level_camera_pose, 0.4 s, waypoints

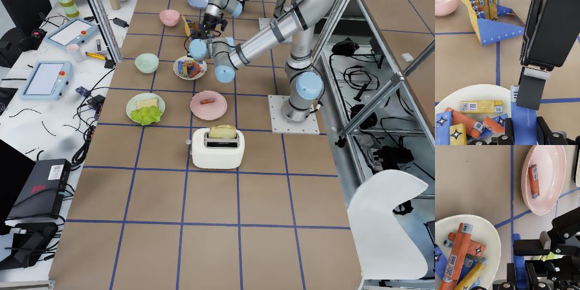R -41 841 1067, -27 66 -70, -1 -73 -68, 12. L -47 860 1036, 1 71 71, 100 0 -1, 26. Camera 999, 5 87 49, 100 -5 0
R490710517473566430499427432012 L488715509501571571600500499026

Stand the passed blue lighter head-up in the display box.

R490710522473567431500428430000 L488715504501572570600497502038
